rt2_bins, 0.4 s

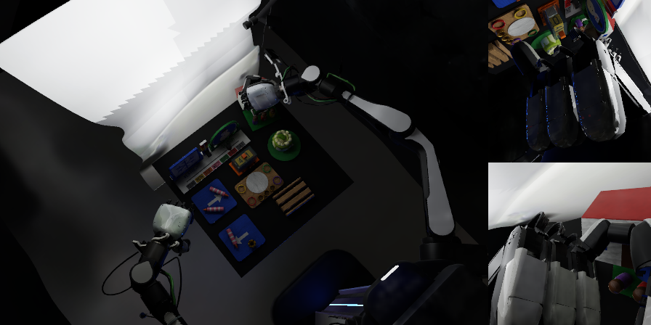R 664 -206 114, 32 -10 -94, -30 -95 0, 15, tips 41 92 66, 43 51 71, 23 74 5, 38 72 -9, 49 71 -26. L 438 269 169, -48 -39 -79, 62 -78 1, 42, tips 33 -106 75, 34 -37 78, 17 -76 7, 31 -76 -4, 42 -79 -24. Camera 215 248 1392, 21 -19 -96, -68 -74 0

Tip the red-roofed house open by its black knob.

0 128 128 127 128 128 128 172 128 131 129 128 125 129 128 128 128 128 128 128 128 128 128 128 128 128 128 128 128 147 128 128 128 128 128 128 128 128 128 128 128 128 128 128 128
